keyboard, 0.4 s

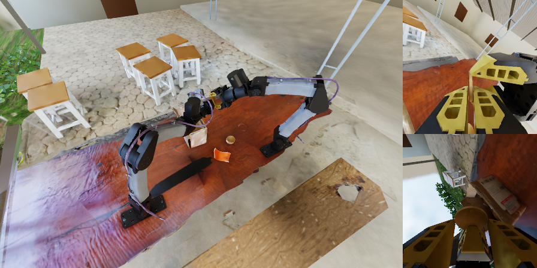R 63 556 669, -75 58 31, 42 79 -44, 49. L 47 560 660, 52 13 84, 72 -59 -36, 5. Camera 806, 0 79 62, 100 0 0

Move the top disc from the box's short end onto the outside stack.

R> w1 x2 L> w1 z14
